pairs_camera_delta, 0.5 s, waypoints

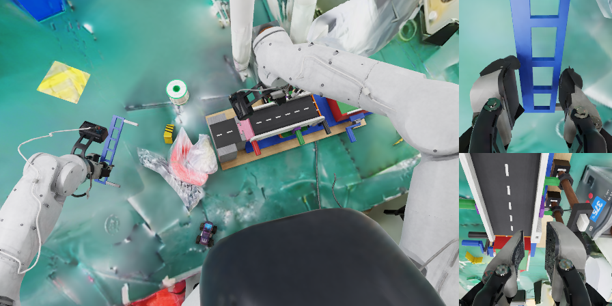R 122 -160 889, 9 15 98, -42 -89 17, 19. L -378 39 960, 6 -4 100, 95 30 -5, 34. Camera 1044, 0 -22 -98

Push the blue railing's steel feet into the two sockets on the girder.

R: position x=-29 y=+38 z=-40 rotation rx=+0.3 ry=-23.4 rz=-24.5 | L: position x=+89 y=-25 z=-33 rotation rx=+12.6 ry=+5.7 rz=+29.2 grip=-34
